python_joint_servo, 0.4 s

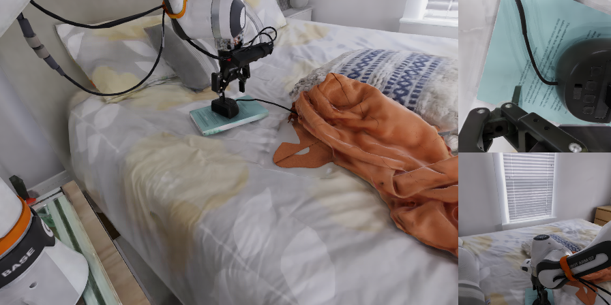R joints -3 58 34 -84 -33 131 -54, 651 292 71, -2 6 -100, -100 -4 2, 88. Camera 128 -383 489, 46 65 -61, 76 -64 -12
arm.servo_j([-0.058, 1.009, 0.590, -1.459, -0.575, 2.293, -0.936])
arm.gripper.move(0.088)

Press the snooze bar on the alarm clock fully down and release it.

arm.servo_j([-0.067, 0.985, 0.600, -1.469, -0.569, 2.281, -0.934])
